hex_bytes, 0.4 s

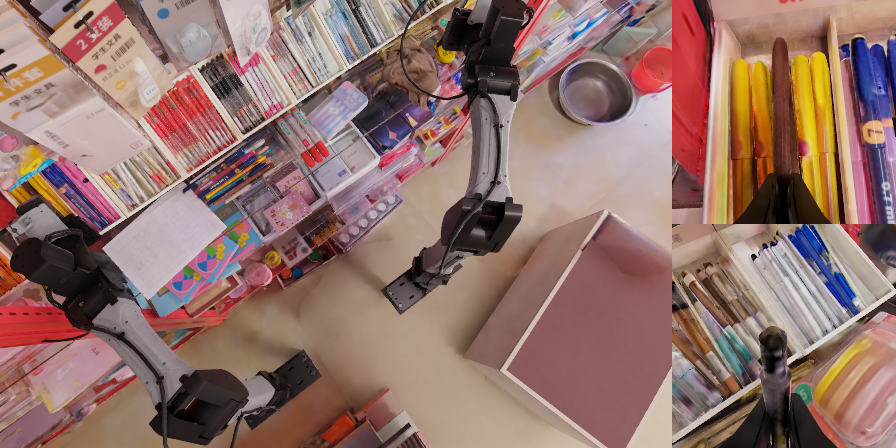R 252 697 601, -13 38 92, 98 17 7, 10. L -544 738 181, -63 34 70, 76 13 63, 8. Camera 802, 0 98 22, 100 0 0

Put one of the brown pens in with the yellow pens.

800800800800800800FFF80B80280080B7FB815FFF
